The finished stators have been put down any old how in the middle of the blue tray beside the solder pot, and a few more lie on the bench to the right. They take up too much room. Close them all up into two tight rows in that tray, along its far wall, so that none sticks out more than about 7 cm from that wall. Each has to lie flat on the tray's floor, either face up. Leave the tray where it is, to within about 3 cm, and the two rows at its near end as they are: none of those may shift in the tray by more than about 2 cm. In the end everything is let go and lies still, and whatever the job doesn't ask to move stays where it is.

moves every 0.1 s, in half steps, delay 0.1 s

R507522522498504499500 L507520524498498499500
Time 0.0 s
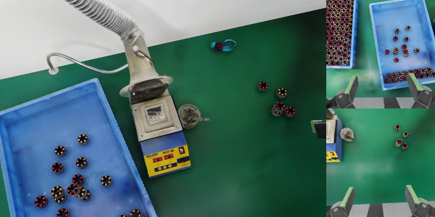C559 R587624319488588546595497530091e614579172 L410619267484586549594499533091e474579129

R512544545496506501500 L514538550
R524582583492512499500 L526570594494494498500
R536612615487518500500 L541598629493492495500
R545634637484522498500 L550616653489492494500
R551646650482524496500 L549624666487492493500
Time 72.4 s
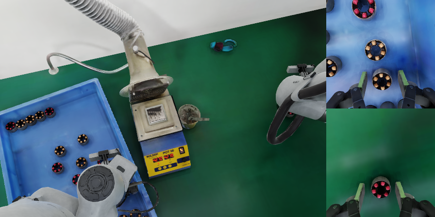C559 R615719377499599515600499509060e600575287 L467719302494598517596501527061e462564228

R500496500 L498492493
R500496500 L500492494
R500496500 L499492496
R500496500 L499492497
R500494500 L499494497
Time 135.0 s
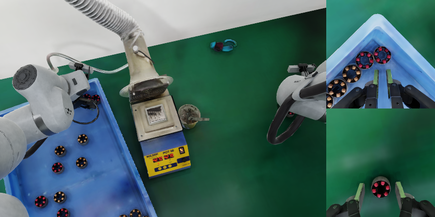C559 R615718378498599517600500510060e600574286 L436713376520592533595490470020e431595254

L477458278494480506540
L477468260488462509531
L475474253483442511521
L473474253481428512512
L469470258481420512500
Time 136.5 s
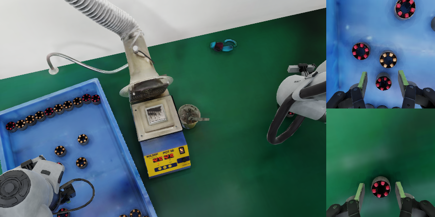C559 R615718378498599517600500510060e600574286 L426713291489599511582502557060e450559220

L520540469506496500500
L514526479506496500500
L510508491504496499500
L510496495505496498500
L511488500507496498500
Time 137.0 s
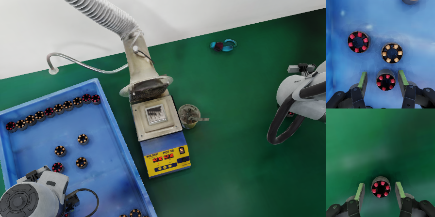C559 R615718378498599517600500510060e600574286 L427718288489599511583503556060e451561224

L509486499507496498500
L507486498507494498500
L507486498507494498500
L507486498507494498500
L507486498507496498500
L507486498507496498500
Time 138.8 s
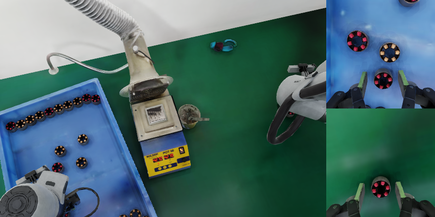C559 R615718378498599517600500510060e600574286 L428717288490599513581501559060e450561223

L502498494
R500500500500500500460 L502498494500502500460
R500500500500500500460 L502498494500502500460
R500500500500500500460 L502498494500502500460
R500500500500500500460 L502498494500502500460
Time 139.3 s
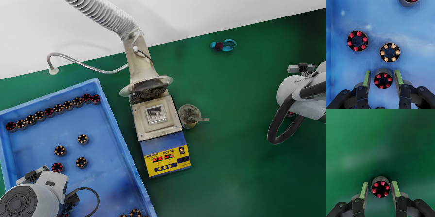C559 R615718378498599517600500510042e600574286 L428717288490599513581501559043e450561223

R500500500500500500464 L502498494500502500462
R500500500500500500466 L502498494500502500466
R500500500500500500466 L501498496500500500466
R500500500500500500466 L501498498500500500466
hold
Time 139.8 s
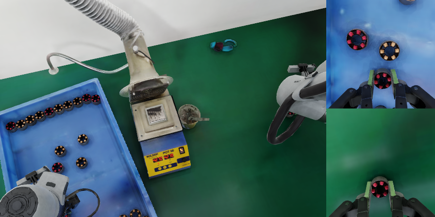C559 R615718378498599517600500510034e600574286 L429717288490599513582501558034e450560221

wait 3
R501468498 L498472499
R501436498 L498446499
R488380492500496500490 L489430513
R475332481500492500490 L482422526
R436330454498486499490 L462442561498494499490
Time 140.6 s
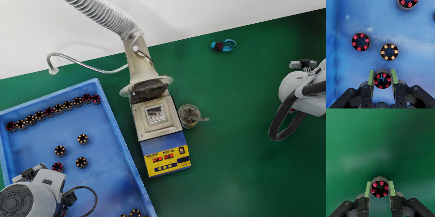C559 R614709380498598519599500512034e600570281 L427710289490598514581500558034e450558218

R400346428496484499490 L437466594498490499490
R361392402494484498490 L415488627497484501490
R338430387494484498490 L401508647496482501490
R330454382495484496490 L396524661493482502490
R327464383495484496490 L396536669491482501490
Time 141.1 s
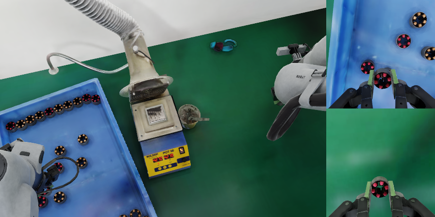C559 R589689369495598518597501524034e596559262 L413701307488598516574498567034e448560220

R332464387497486497490 L397548671492480499490
R336460393499486497490 L400554675492480499490
R339458396499486497490 L406562670492480497490
R341456399499486496490 L411568666494482498490
R338458406499486496490 L431576641495486496490
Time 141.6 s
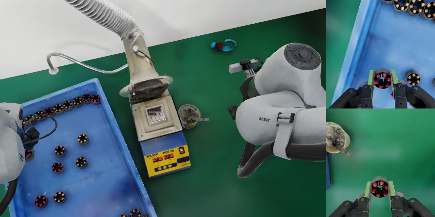C559 R557685352492598517594501535034e592555251 L395703331485598513566500576034e445571237

R335462414499486496490 L449582620495488496490
R332468423499486496490 L474580586496492494490
R330472433498486495490 L491576562498496495490
R327476438498486493490 L504568544498498493490
R323482442498486493490 L508562531498500493490
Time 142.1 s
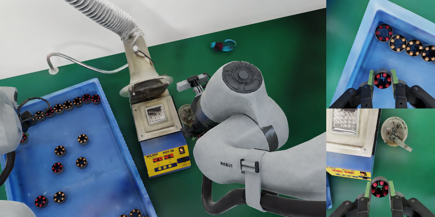C559 R520679334489598516588502548034e587554245 L385712347483598511561502579034e441585251

R321492443498486493490 L512550526498500493490
R320500440498486495490 L512540521498500493490
R324524440498488495490 L515534518498500493490
R327544438498488495490 L516530516498500493490
R338576442498488493490 L518530515498500493490
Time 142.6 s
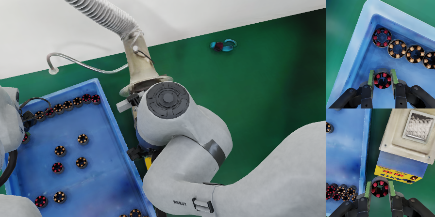C559 R487679319487598515581502559034e577558250 L384714348483598511561502579034e440588253

R345602447500486494490 L519530513498500493490
R370628465500490494490 L519532511498500493490
R390646480501492496490 L519532511498500493490
R423648500 L518532510498500493490
R450644514 L518532510498500493490
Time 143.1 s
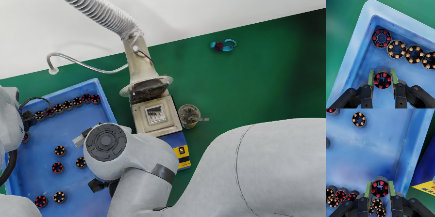C559 R467697308488599512575501566034e563567260 L384714348483598511561501579034e440588253

R469614521 L518532510498500493490
R477584522504504499490 L518532510498500493490
R482556521506504500490 L519532511498500493490
R484538520506504500490 L516528510
R488522517507504498490 L509520510
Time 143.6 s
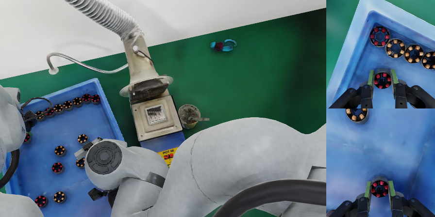C559 R463716308488599510575502567034e553577268 L386716349485598511560500580034e440589253

R488514515507504498490 L504512508
R491508514507504498490 L503510503
R493508514505504498490 L503510503
R493508514505504498490 L504510501
R493508514505504498490 L504510501
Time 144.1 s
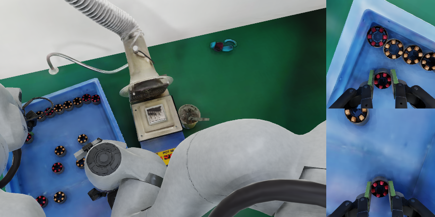C559 R463717308488599511575502566034e552579268 L386717349485598511560500580034e440590254

R495508513505504498490 L504510501
R495508513505504498490 L504510501
R495508513505504498490 L504510501
R495508513505504498490 L504510501
R495508513505504498490 L504510501
R495508513505504498490 L504510501
R496508511 L504510501
R497508508 L504510501
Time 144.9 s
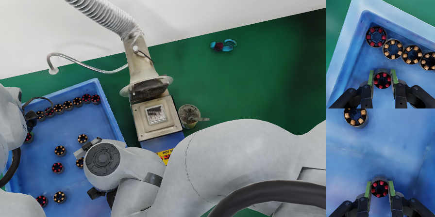C559 R462717309488598512575501566034e551579268 L386717350486599510561500579034e439591254

R501508504 L503508499
R501508503 L503508499
R502508501 L503508499
R504508501 L503508499
R504508501 L503508499
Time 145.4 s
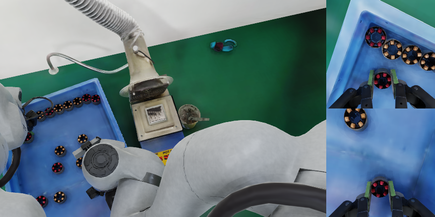C559 R462717310488598513576500565034e551579268 L386717350486599510561500579034e439591254

R503502499501500498514 L500502500499500502516
R502496494500500500513 L499494502499502502516
R504468495500500500513 L520488486502502505516
R505440498500500500506 L539482467505500510510
R509396499 L551478457510500514491
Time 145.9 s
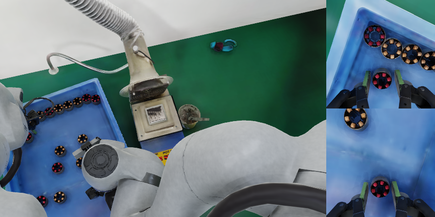C559 R461717310488598514576500565046e552578267 L388718350486598511562500579050e441590254

R516360497 L555474445513498517490
R549336507498502499540 L541470449511496517470
R582326514498502499540 L527474454510492514479
R626344528498504499540 L499476472507492511480
R659368535499504497532 L477480488506494508490
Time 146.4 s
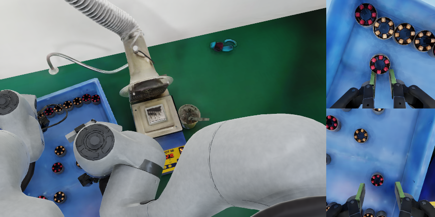C559 R462696315487598516578500563063e560570262 L394719347480597516561500579023e447588253

R683398542499504497522 L461480501504496508500
R691420542499506497512 L451480512506496508500
R697448542498506499500 L443480524505498510500
R697468542498506499500 L440482532505500510500
R699482539500504500500 L441486534505500510500
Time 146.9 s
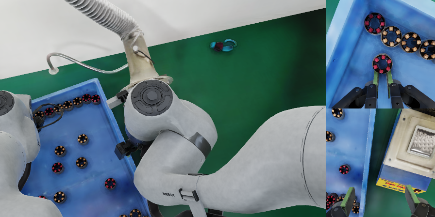C559 R491680329488598517582500558090e577559254 L389718348478596517559500581018e446588254

R695488537501504503500 L446486534505502510500
R692492515503504503500 L460488524503502510500
R693494494504506506500 L472486518502502507500
R678494478504504506500 L500470500502502507500
R662492468504504506500 L519456488502502507500
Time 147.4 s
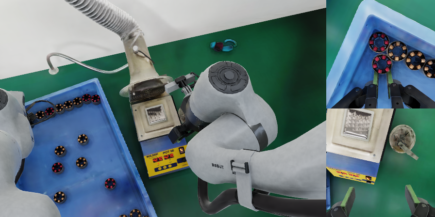C559 R525681338490598517585499553090e587555247 L383718351476595518558499581018e444591255

R626490468505502504500 L556440467502502507500
R595488470505500504500 L592424445502502505500
R558486474505498504500 L633424418502502505540
R533486478505498504500 L661430394501502503540
R519488483505496504500 L679446379498514499540
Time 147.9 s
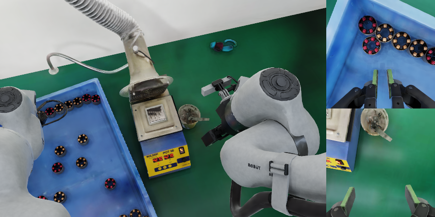C559 R544681337490598519586499550090e593553239 L396714348475595518561501579025e451585252

R514488486505496504500 L685458373496528494530
R511490487503496503500 L683466372494538492521
R511490487 L676468374493542489512
R511490487 L676466380493546489500
R511490487 L675466384493548489500
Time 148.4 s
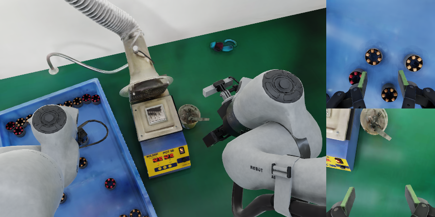C559 R544681336490598519586499551090e594553238 L433712330482597516576504565061e462572239

R511490487 L658466395495544490500
R511490487 L642468404497540490500
R510490491 L602478417498530493500
R505492493 L570490429501522496500
R501496496 L536506441503514499500
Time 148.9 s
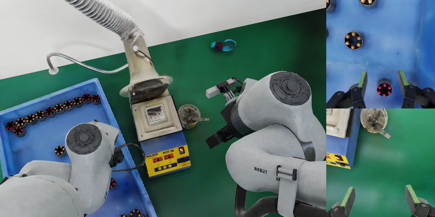C559 R546680335489597520586499552090e595552236 L459712317491599513589502546061e464566230

L520520450504508499500
L511530457504506499500
L508536465504504499500
L504522478
L500504489
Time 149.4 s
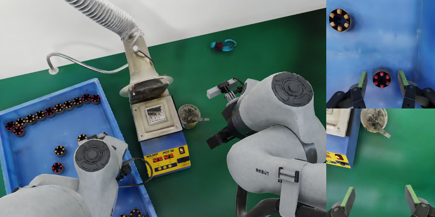C559 R546680335489597520586499552090e595552235 L462718311492599512590502543061e465566230

L497492497506500500500
L498484499507500498500
L499484497507500498500
L497484497
L499486496
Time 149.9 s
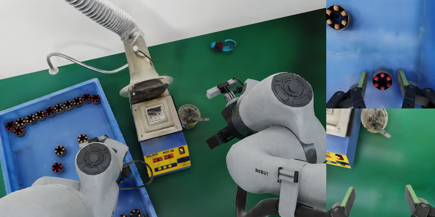C559 R546680335489597520585499552090e595552235 L461719311492599513590502543061e466567232

L500486494
L500486494
L500486494
L500486494
L500486494
L500486494
L501486492
L501488490
L501488490
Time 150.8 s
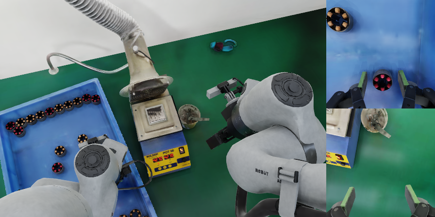C559 R546680335489597520585499552090e595552235 L461719311492599515590501543061e466567232

L501488492
L500488494
L500490494
L500490494
L500490494
L500490494
L500490494
L500490494
L499492496
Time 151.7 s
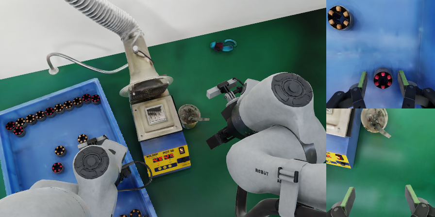C559 R546680335489597520585499552090e595552235 L461718311492599515590500543061e465566231

L499496497
hold
hold
hold
L500500500499500502460
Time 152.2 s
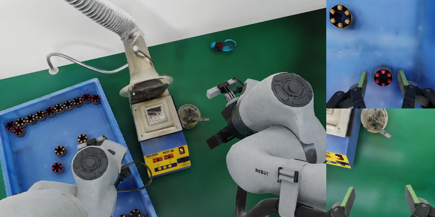C559 R546680335489597520585499552090e595552235 L461717310493599515590500543061e465566230

L500500500499500502460
L499500502500500500460
L497500501500498500460
L497500501500498500462
L500500500500498500466
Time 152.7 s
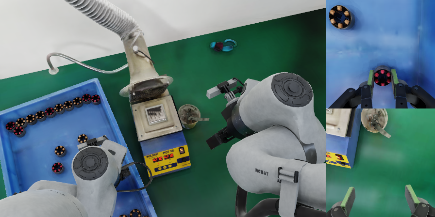C559 R546680335489597520585499552090e595552235 L461717310492599515591500543035e465566230

L502500501500498500466
L502500501500498500466
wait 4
L499474502
L497450503
L462436523
L427430538
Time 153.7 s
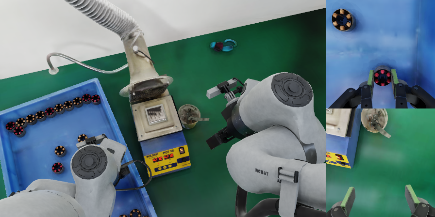C559 R546680335489597520585499552090e595552235 L461714311493598516590500543035e464565229

L386448559496496501490
L355470580496496501490
L339492594496494501490
L343508601496494501490
L349522608494494500490
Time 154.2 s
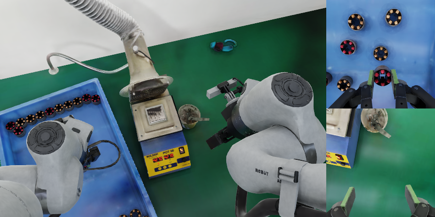C559 R546680335489597520585499552090e595552235 L438704321491598517588500547035e456563227

L356532612494494498490
L359534617494494498490
L356536619495494496490
L364536615495496496490
L372536609496496494490
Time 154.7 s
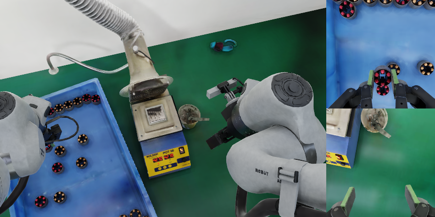C559 R546680335489597520585499552090e595552235 L408704337488598516585501553034e447572239

L406554592496500494490
L437574575496502494490
L469580557496504494490
L491580543498504495490
L501570532498504493490
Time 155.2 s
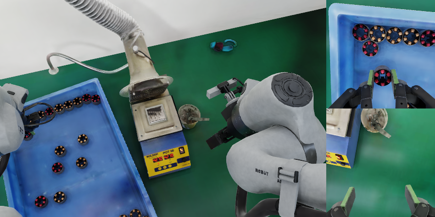C559 R546680335489597520585499552090e595552235 L390710348487598515584503555034e439583249

L505558527498504493490
L505544523500504494490
L503532520500504494490
L506526519500502494490
L507522517
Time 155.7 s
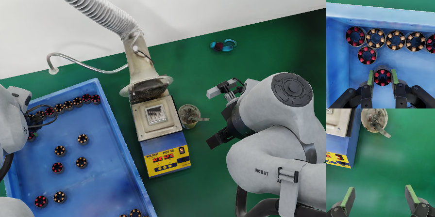C559 R546680335489597520585499552090e595552235 L389715350488598514584503555034e438588252

L509522516499504496490
L510524514499504496490
L508526513499504496490
L509526512499504496490
L509526512499504496490
L508524513499504496490
L508524513499504496490
L504508508501502496515
L499494502503502497515
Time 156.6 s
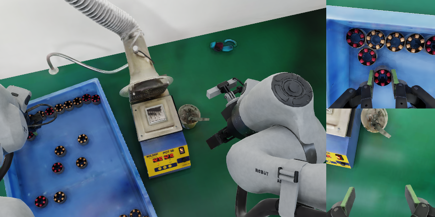C559 R546680335489597520585499552090e595552235 L389715350488598514584502555034e438588252

L513498481506502500515
L528506457510502501510
L543512439511502504491
L553514428511502504490
L545514440509504503468
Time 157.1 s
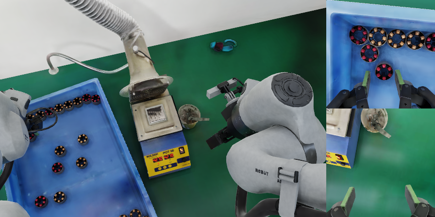C559 R546680335489597520585499552090e595552235 L390714348485597520584501555045e439585250

L531514456508506503477
L510512484504506501479
L495514509502504501487
L489512530
L483512543
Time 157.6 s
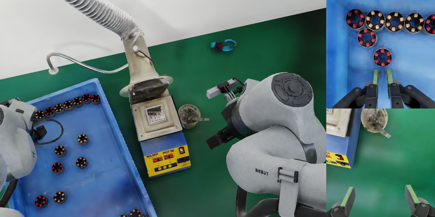C559 R546680335489597520585499552090e595552235 L393715344483596524584501554018e440582248

L479516554
L477524558
L479528558495504496500
L482532557495504496500
L488534545495504496500
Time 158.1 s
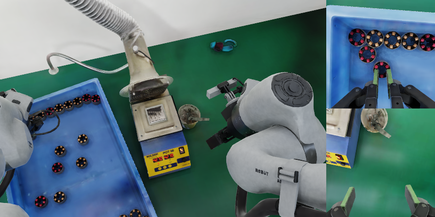C559 R546680335489597520585499552090e595552235 L390713351483595526584501554018e439584250

L496534530497504497500
L502534520497504497500
L505534510495504496500
L504534508495504496500
L504534506495504496500
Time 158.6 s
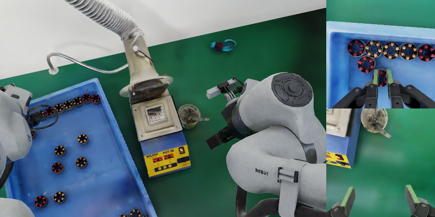C559 R546680335489597520585499552090e595552235 L388713354482595526584501553018e439587251

L504534506495504496500
L504534506495504496500
L504516499495504496500
L506496494495504496500
L513494475495506496500
L520492456495510496500
L528496438497512497500
L536500424498514495500
